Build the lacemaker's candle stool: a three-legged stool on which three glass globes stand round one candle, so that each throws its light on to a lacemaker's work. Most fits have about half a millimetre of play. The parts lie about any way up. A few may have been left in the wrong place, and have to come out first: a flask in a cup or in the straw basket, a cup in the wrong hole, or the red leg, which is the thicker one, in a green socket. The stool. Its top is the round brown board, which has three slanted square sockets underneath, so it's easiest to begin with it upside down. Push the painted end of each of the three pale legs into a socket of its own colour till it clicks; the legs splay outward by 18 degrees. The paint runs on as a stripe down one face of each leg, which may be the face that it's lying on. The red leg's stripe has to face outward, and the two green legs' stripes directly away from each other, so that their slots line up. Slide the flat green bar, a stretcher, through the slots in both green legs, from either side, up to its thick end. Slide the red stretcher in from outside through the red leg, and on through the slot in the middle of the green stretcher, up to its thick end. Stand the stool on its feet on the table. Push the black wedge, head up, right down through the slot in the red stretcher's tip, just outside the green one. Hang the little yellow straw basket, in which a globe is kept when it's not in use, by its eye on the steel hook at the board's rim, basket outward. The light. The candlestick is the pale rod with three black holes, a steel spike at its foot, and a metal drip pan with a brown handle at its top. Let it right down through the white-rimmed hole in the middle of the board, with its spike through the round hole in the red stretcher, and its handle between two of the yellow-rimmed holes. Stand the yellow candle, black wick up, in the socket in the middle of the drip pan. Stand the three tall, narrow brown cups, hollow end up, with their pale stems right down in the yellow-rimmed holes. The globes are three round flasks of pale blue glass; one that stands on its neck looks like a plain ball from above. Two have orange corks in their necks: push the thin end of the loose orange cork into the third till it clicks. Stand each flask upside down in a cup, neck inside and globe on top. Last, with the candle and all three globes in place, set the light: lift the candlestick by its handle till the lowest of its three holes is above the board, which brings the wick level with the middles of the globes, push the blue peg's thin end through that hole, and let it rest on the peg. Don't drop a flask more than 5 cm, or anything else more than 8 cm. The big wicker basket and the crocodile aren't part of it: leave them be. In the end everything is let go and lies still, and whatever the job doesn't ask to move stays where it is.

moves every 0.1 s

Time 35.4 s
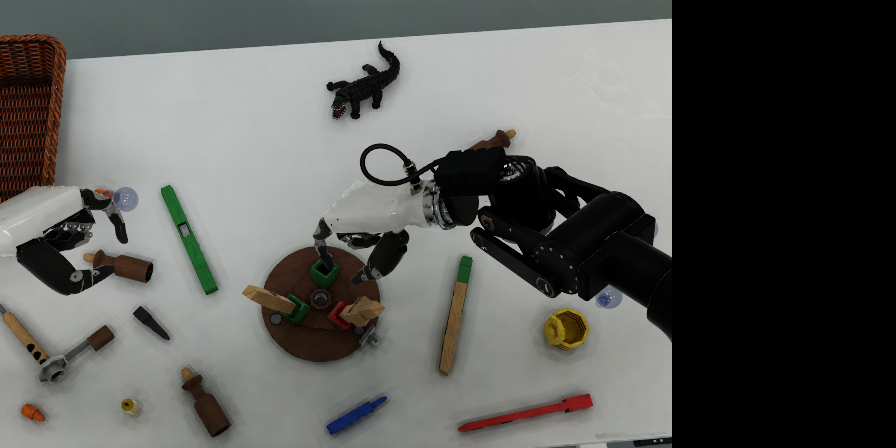C568 R499711319459561432416504554027e575641282 L437687317578559478527501596027e381624240

R561511507522491489500
R560511504523489490500
R558513498522487491500
R555513493521486492500
R542511490516489495500
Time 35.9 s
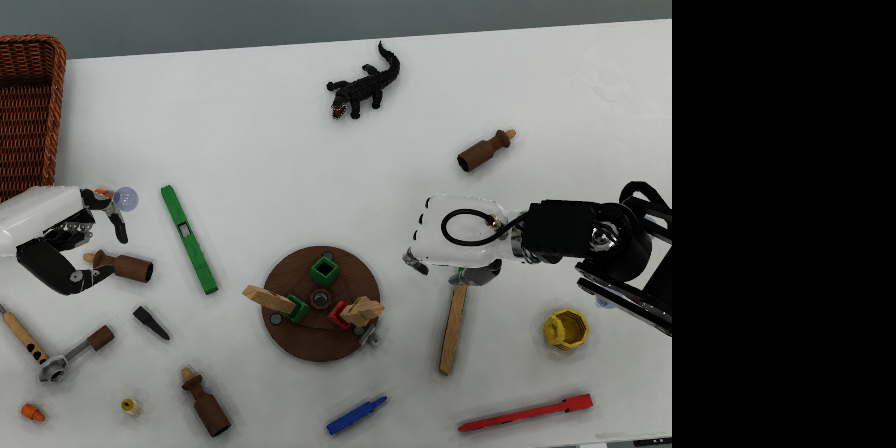C568 R527718319485589458406500533027e592635276 L437687317578559478527501596027e381624240

R530509491511492497500
R515505495505496498500
R505501498
hold
hold
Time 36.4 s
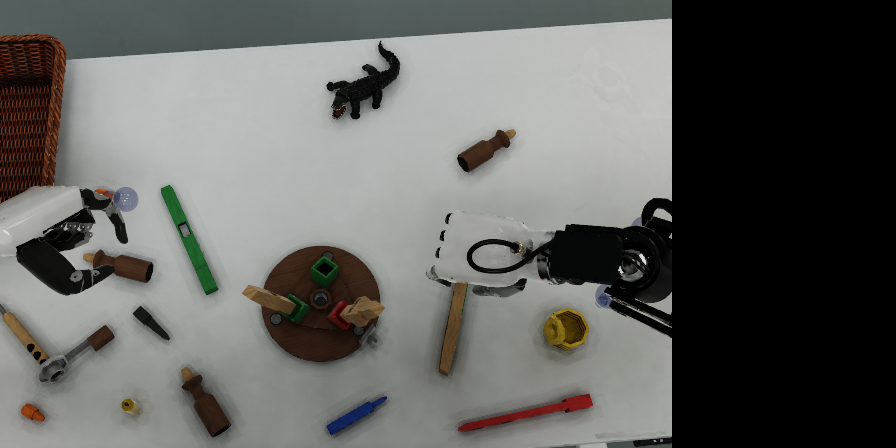C568 R533720317489592463404500528027e596634273 L437687317578559478527501596027e381624240

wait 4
R501506501
R501512502
R500517501
R500516500
R500513499
